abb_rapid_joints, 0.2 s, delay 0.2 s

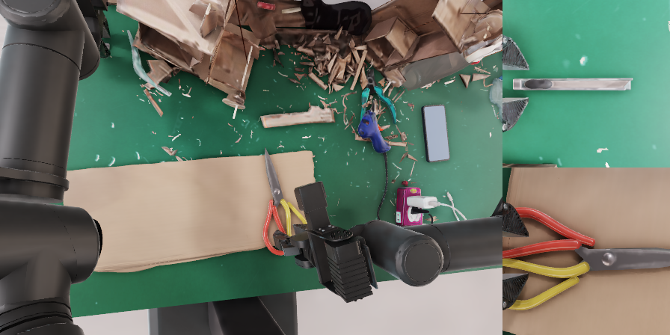R joints -41 -42 98 -128 -120 10 -82, 140 -68 33, 0 0 -100, 24 -97 0, 39. L joints -48 24 -36 -44 134 -3 78, 543 328 22, 0 -4 -100, 100 0 0, 31. Camera 282 200 695, 1 -26 -97, -1 -97 26
T_ROB_R: MoveAbsJ [-41.2,-41.8,97.6,-127.8,-120.3,10.2,-82.3], vmax, fine, tool0;
T_ROB_R: g_MoveTo 39.1;
T_ROB_L: MoveAbsJ [-47.9,23.7,-35.5,-44.0,134.1,-3.1,77.7], vmax, fine, tool0;
T_ROB_L: g_MoveTo 30.8;

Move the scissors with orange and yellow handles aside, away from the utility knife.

T_ROB_R: MoveAbsJ [-44.0,-40.9,101.7,-126.7,-120.4,7.9,-80.2], vmax, fine, tool0;
T_ROB_R: g_MoveTo 38.3;
T_ROB_L: MoveAbsJ [-48.8,22.8,-36.0,-40.9,134.0,-2.0,76.2], vmax, fine, tool0;
T_ROB_L: g_MoveTo 29.8;
